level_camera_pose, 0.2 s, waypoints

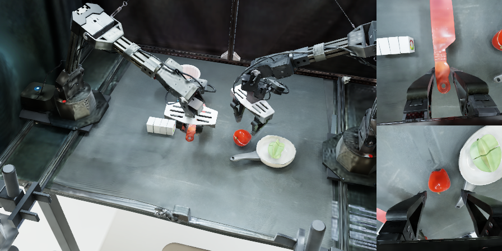R 180 848 836, -1 100 0, 55 1 -83, 62. L 9 855 820, 5 94 34, 97 3 -22, 27. Camera 931, 0 71 70, 100 0 0
R545712459499600500555501417062 L502714455505594534597503478027

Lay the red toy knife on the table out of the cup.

L503720452508592538597501476000
